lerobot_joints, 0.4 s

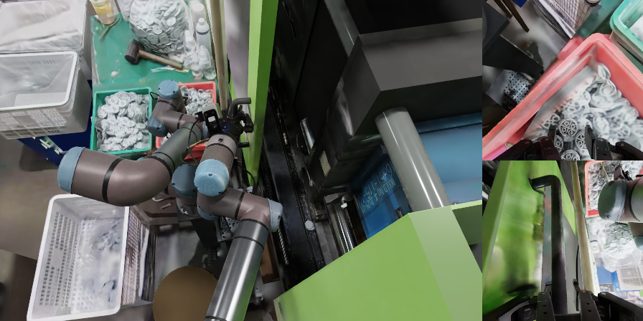R joints 152 -85 99 -171 -83 -2, 187 387 494, 33 87 -38, -94 35 0, 29. L joints 154 -113 149 -127 -90 27, -5 593 72, 2 2 -100, -61 79 0, 42. Camera 103 -173 1318, 8 43 -90, 98 -18 0
{"right_j1.pos": 151.6, "right_j2.pos": -85.2, "right_j3.pos": 98.8, "right_j4.pos": -170.7, "right_j5.pos": -82.8, "right_j6.pos": -2.3, "right_grip.pos": 33, "left_j1.pos": 154.1, "left_j2.pos": -113.5, "left_j3.pos": 148.8, "left_j4.pos": -126.5, "left_j5.pos": -90.3, "left_j6.pos": 27.0, "left_grip.pos": 48}

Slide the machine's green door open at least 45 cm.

{"right_j1.pos": 155.8, "right_j2.pos": -73.9, "right_j3.pos": 85.5, "right_j4.pos": -169.0, "right_j5.pos": -86.2, "right_j6.pos": -1.2, "right_grip.pos": 33, "left_j1.pos": 154.1, "left_j2.pos": -113.5, "left_j3.pos": 148.8, "left_j4.pos": -126.5, "left_j5.pos": -90.3, "left_j6.pos": 27.0, "left_grip.pos": 47}
